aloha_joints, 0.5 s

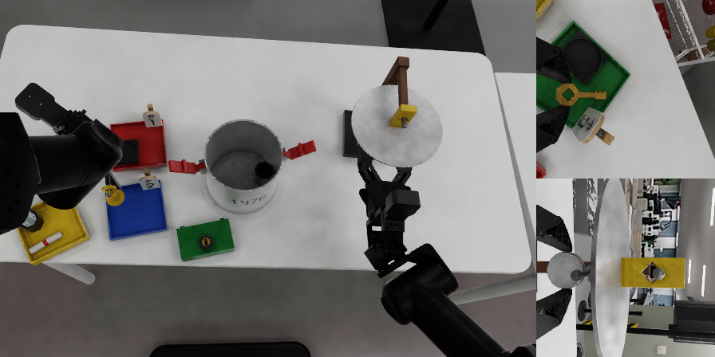R joints -10 -40 49 -77 -39 -30 -35, 585 -304 146, 99 -12 -1, -12 -99 0, 45. L joints -92 16 -156 -72 -159 -28 36, 582 363 55, 30 47 -83, 84 -55 -1, 25. Camera 168 21 962, 36 -9 -93, -2 -100 8
[-1.608, 0.274, -2.721, -1.250, -2.782, -0.493, 0.630, 0.30, -0.179, -0.696, 0.847, -1.343, -0.687, -0.522, -0.612, 0.54]

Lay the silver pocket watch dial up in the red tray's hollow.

[-1.577, 0.256, -2.719, -1.216, -2.784, -0.499, 0.631, 0.00, -0.179, -0.696, 0.847, -1.343, -0.687, -0.522, -0.612, 0.00]
